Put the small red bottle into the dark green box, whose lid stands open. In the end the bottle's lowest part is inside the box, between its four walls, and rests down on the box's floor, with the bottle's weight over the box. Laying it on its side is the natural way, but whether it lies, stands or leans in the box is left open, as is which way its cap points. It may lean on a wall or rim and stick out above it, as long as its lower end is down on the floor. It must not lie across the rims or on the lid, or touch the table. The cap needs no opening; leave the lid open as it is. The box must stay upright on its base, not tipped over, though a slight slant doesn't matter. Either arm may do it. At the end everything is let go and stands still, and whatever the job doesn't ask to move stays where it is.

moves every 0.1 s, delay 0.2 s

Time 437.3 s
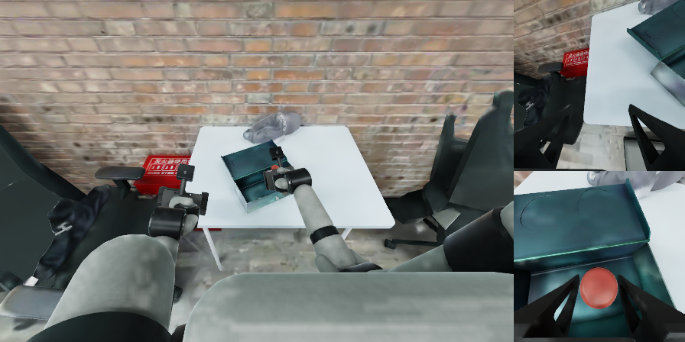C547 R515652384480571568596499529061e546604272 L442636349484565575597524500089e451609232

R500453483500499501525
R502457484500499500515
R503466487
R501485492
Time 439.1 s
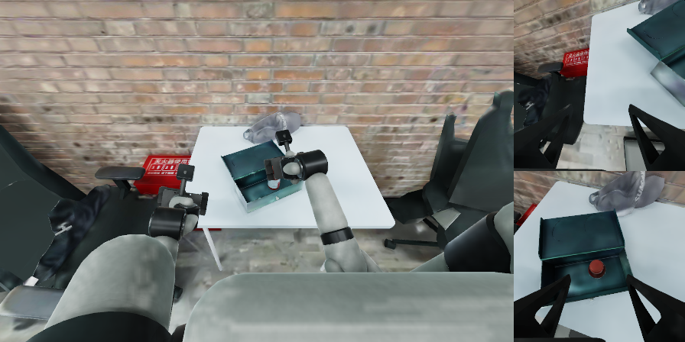C547 R518630377480571568596499529088e549606268 L442636349484565575597524500089e451609232

hold
hold
hold
hold
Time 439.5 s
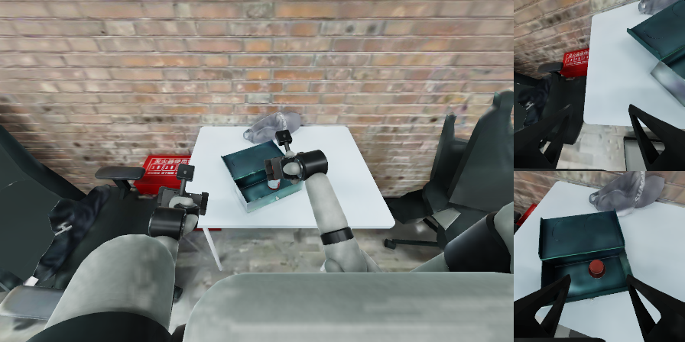C547 R518630377480571568596499529088e549606268 L442636349484565575597524500089e451609232

hold
hold
hold
hold
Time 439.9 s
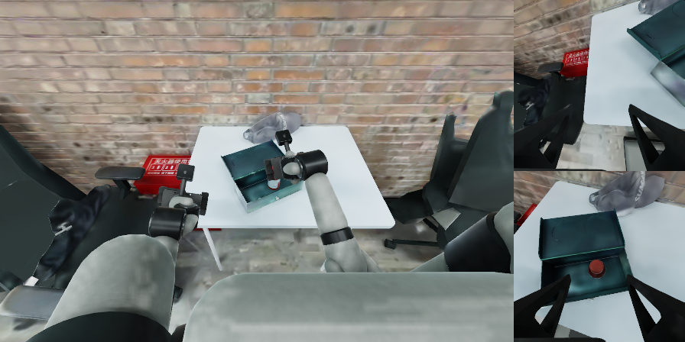C547 R518630377480571568596499529088e549606268 L442636349484565575597524500089e451609232

done
